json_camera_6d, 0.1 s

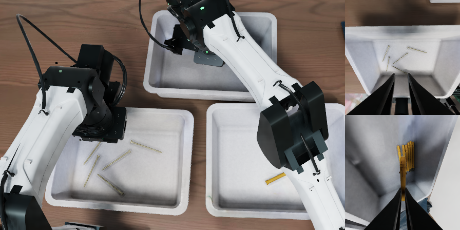R 110 -159 878, 29 0 96, 17 -98 -5, 7. L -138 44 795, 6 37 93, 99 7 -9, 25. Camera 873, -10 -38 -92
{"right": {"position": [0.110, -0.159, 0.878], "rotation": [-0.942, -0.180, 0.285, 0.172, -0.984, -0.052], "gripper": 0.007}, "left": {"position": [-0.138, 0.044, 0.795], "rotation": [0.097, -0.928, 0.360, 0.993, 0.069, -0.091], "gripper": 0.025}}

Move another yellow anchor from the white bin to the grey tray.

{"right": {"position": [0.113, -0.149, 0.922], "rotation": [-0.938, -0.077, 0.337, 0.077, -0.997, -0.012], "gripper": 0.002}, "left": {"position": [-0.132, 0.052, 0.800], "rotation": [-0.201, -0.889, 0.410, 0.975, -0.223, -0.006], "gripper": 0.025}}
